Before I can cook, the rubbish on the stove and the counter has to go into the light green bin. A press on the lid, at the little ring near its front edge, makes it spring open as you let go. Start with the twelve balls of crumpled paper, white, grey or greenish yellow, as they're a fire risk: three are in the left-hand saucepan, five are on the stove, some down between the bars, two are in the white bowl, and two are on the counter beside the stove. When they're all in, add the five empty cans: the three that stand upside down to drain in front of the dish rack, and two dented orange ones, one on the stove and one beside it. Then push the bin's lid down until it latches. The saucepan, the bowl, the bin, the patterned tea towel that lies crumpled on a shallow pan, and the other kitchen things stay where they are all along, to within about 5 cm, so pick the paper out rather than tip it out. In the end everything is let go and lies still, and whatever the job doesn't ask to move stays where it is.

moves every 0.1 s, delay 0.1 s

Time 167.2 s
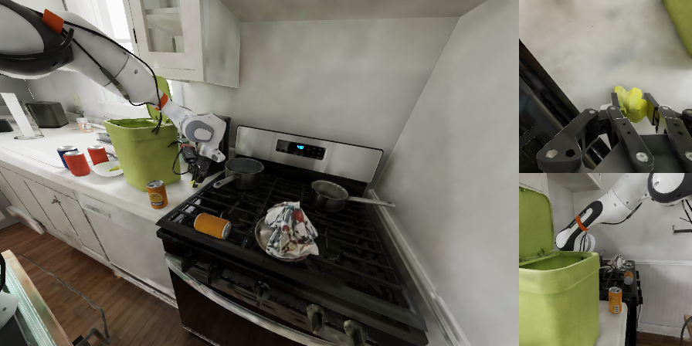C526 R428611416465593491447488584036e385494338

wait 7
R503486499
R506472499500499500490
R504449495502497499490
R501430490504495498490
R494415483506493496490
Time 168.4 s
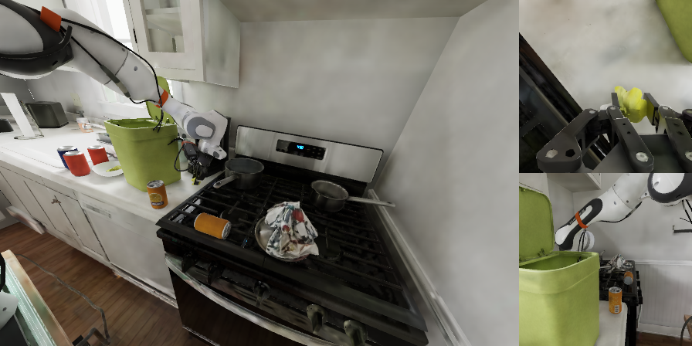C526 R430604418465594493446486583036e384492335

R487407477506492495490
R480407472506492494490
R474411469506491493490
R468416468505491492490
R465418468505491491490
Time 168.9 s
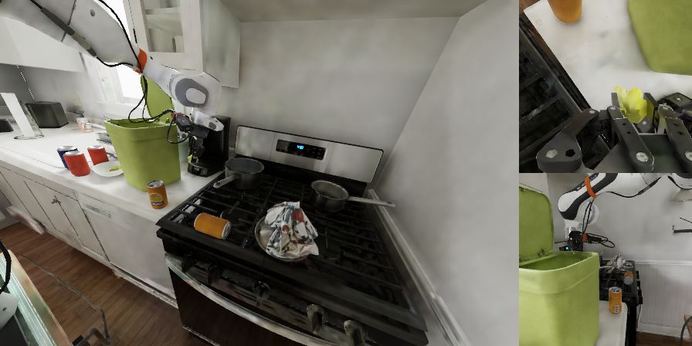C526 R427572416472596499438483577036e377480322

R462421469504491490490
R462422470504491490490
R458427474504492490490
R456433478503493490490
R450446484503494490490
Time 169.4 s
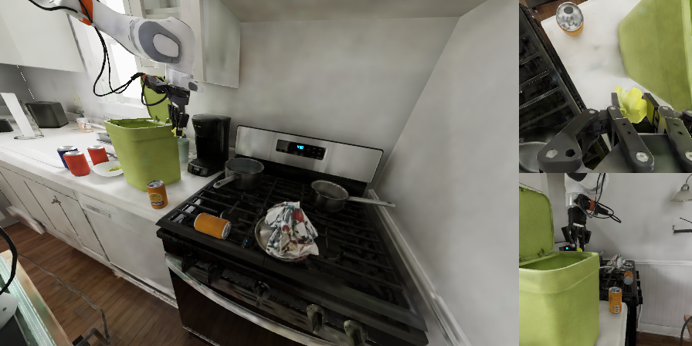C526 R415542412483598504427485567036e366472307

R446457490502495489490
R442476495501496489490
R441489498501496489490
R442509501501496489490
R444523503502496489490
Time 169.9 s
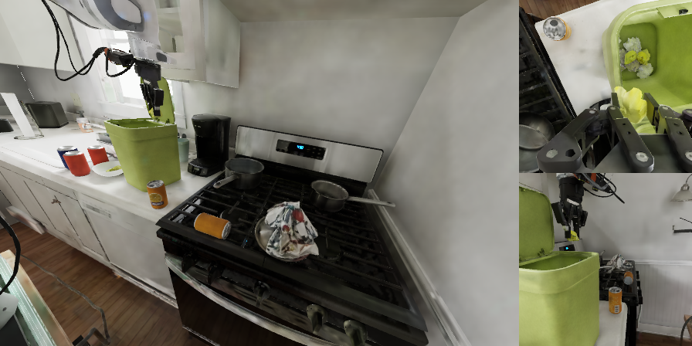C526 R393531416494600506420492559036e359469299

R449541501503496489490
R454553499503496490490
R465564497502496492490
R475569497501495494490
R488567498500496496490
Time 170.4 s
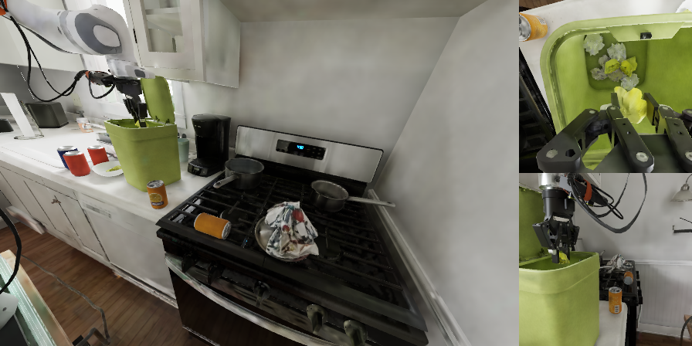C526 R375551421501600507415498552036e356469299

R496565500499497497490
R501551499
R502539498
R501520496500499498519
R501507494501499498519
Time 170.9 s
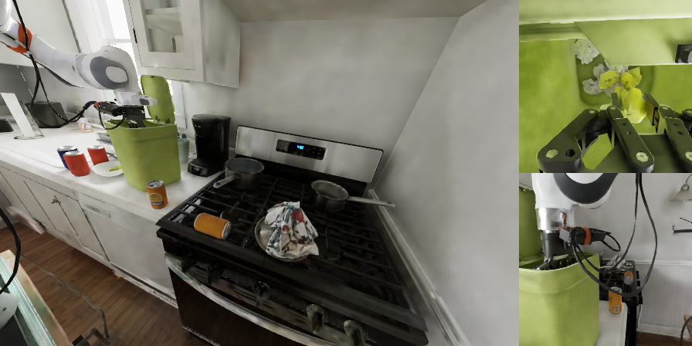C526 R374572422501600505414499550036e357470304

R501498493501500498519
R501496493502500497512
R501496493502500497500
R501496493
R500496492
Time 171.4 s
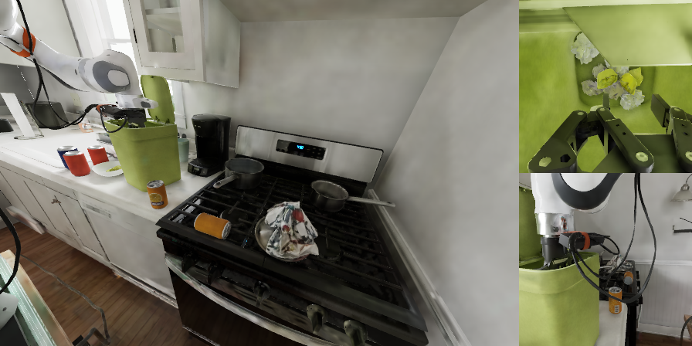C526 R374572423502600505413499550055e357470305

R500497492
R500498494
R500499496
hold
hold
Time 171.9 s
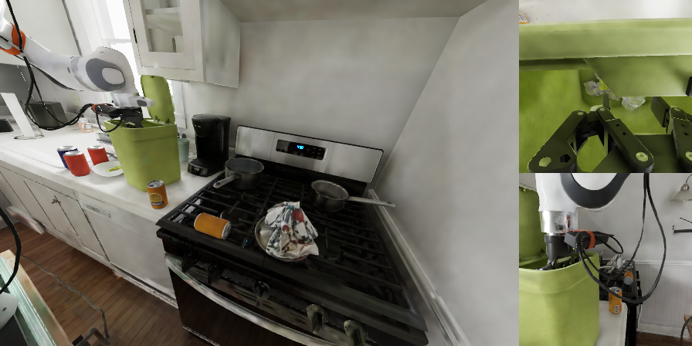C526 R374571420504600506413500550055e356470302

R501501502
R501501502
R500501503
R500501503
R500501503
R500501502
R500501502
R500501502
R500501503
R500500502
R500499502
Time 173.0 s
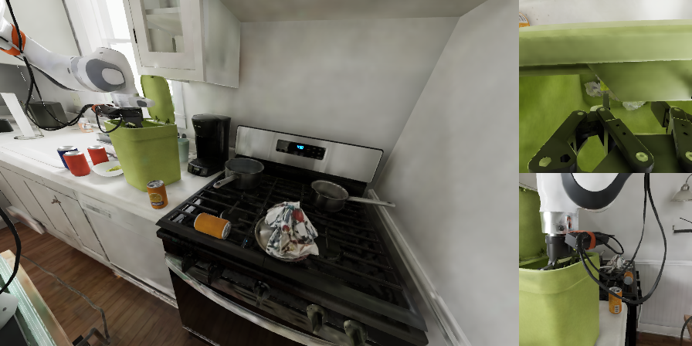C526 R374572420504600506414500550055e357470302

R500499502
R500498502
hold
hold
hold
hold
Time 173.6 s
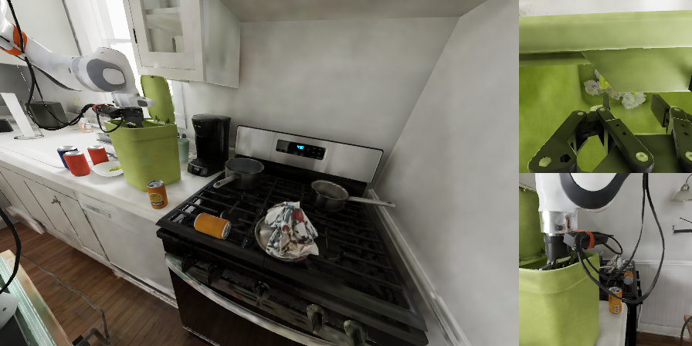C526 R374571421504600507414500550055e356470302

hold
R499485497
R498469496
R492448493501499500500
R487431489503498500500
R478422489503497499500
R470420490502497499500
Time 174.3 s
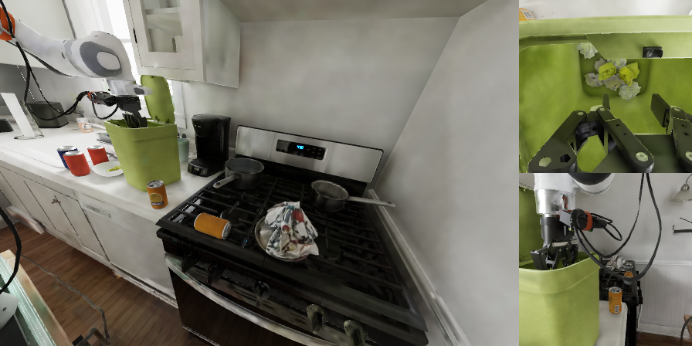C526 R372555421505600508413500549055e355469299

R460432496500496498500
R454446503499497498500
R444466512498497496506
R437481519497497495506
R430500526496496494511
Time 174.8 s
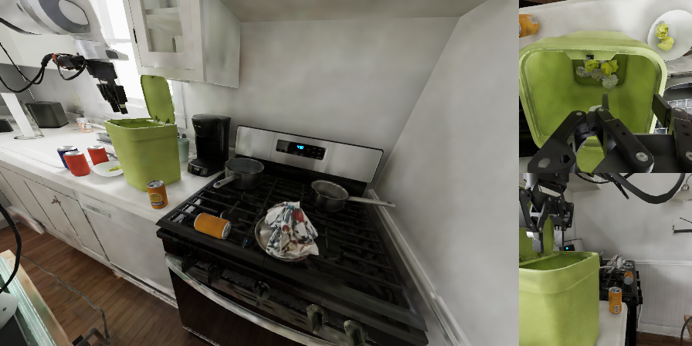C526 R354533422509599510411504545061e352469297

R427512530495496493507
R435527528495496494507
R444535525496497495500
R457550518497497497500
R466561514498497498500
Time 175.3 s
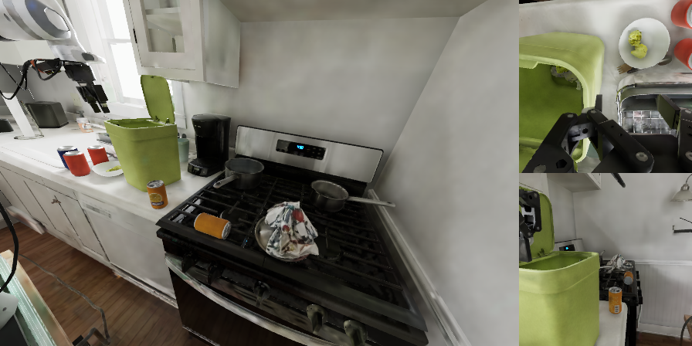C526 R329543430517598506409513540070e350472310

R473572510500497499500
R477580505501496499500
R482585500501496499500
R485586496501496499500
R491576496
